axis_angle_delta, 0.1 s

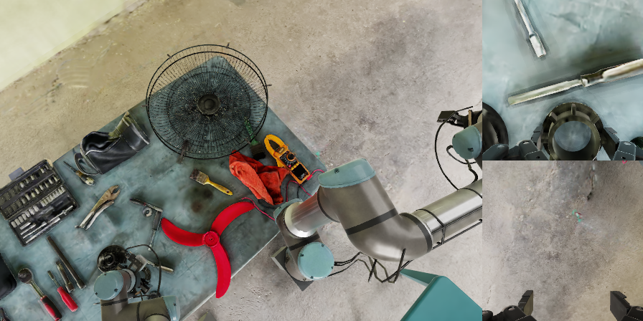R 42 -919 307, 25 -25 -93, 89 45 12, 88. L 351 240 18, 0 0 -100, -97 -26 0, 70. Camera 173 -110 1289, 22 -18 -96, -64 -77 0

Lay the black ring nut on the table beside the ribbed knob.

right position: 0.0 0.0 0.0
left position: 0.0 0.0 -0.4; rotation: 0.14 0.26 -0.95 0.1; gripper: 3.0
